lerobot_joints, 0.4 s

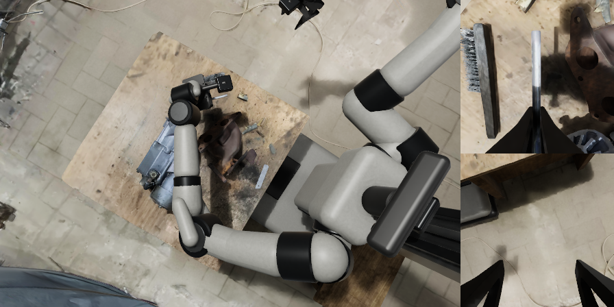R joints 0 131 -11 -115 55 -14 -55, 371 -390 179, 11 42 -90, 96 -27 -1, 61. L joints -57 24 -57 -92 -14 10 -85, 454 -34 146, -17 -19 -97, -74 67 0, 6. Camera 258 120 1021, 4 -6 -100, -83 -56 0
{"right_j1.pos": 0.4, "right_j2.pos": 131.1, "right_j3.pos": -11.2, "right_j4.pos": -115.3, "right_j5.pos": 55.1, "right_j6.pos": -14.0, "right_j7.pos": -55.2, "right_grip.pos": 68, "left_j1.pos": -57.0, "left_j2.pos": 23.7, "left_j3.pos": -57.5, "left_j4.pos": -91.6, "left_j5.pos": -13.6, "left_j6.pos": 10.3, "left_j7.pos": -85.2, "left_grip.pos": 7}

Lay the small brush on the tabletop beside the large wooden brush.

{"right_j1.pos": 0.2, "right_j2.pos": 131.3, "right_j3.pos": -11.2, "right_j4.pos": -115.1, "right_j5.pos": 55.1, "right_j6.pos": -14.1, "right_j7.pos": -55.2, "right_grip.pos": 69, "left_j1.pos": -51.0, "left_j2.pos": 9.5, "left_j3.pos": -57.2, "left_j4.pos": -69.1, "left_j5.pos": -21.8, "left_j6.pos": 3.1, "left_j7.pos": -79.3, "left_grip.pos": 0}
